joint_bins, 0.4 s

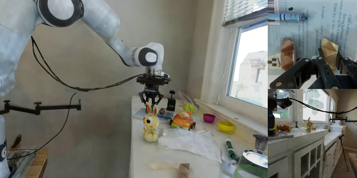R joints -3 24 21 -96 -10 119 -33, 642 175 28, 0 0 -100, -82 57 0, 24. Camera 308 -579 248, 30 94 -14, 95 -29 8

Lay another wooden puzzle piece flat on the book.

128 128 128 129 128 127 128 119
